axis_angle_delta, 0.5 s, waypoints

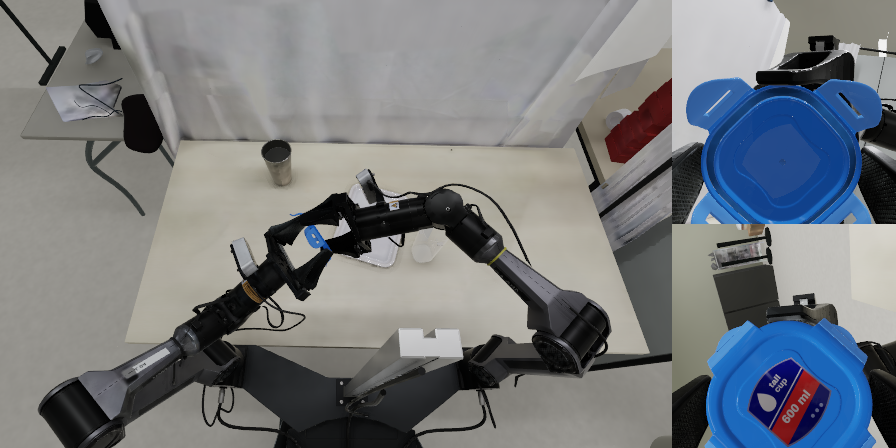R 185 77 400, -6 95 -32, -14 -32 -94, 88. L 177 87 396, 54 -73 43, -84 -47 27, 87. Camera -89 48 969, 46 0 -89, 1 -100 1

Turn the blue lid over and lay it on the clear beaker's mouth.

right position: 0.7 -1.2 0.2; rotation: -0.51 -0.85 0.15 0.5; gripper: 8.0
left position: 0.0 0.0 0.0; gripper: 9.9
